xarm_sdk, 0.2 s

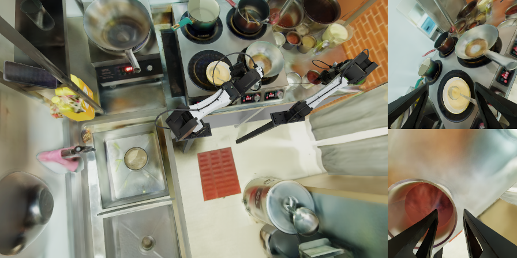R 238 -675 271, 20 -19 -96, -71 -71 0, 47. L 219 34 588, 77 -45 -44, -63 -50 -59, 83. Camera -212 437 1382, 21 -14 -97, -18 -98 10
right.set_servo_cartesian([238.2, -675.2, 271.1, -179.7, -16.0, -45.1])
right.set_gripper_position(403)
left.set_servo_cartesian([219.0, 34.2, 587.9, -126.7, -42.4, -93.7])
left.set_gripper_position(721)

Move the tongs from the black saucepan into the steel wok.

right.set_servo_cartesian([228.5, -665.5, 271.5, -179.6, -13.9, -45.1])
right.set_gripper_position(417)
left.set_servo_cartesian([228.0, 58.2, 607.6, -140.5, -52.3, -80.5])
left.set_gripper_position(727)
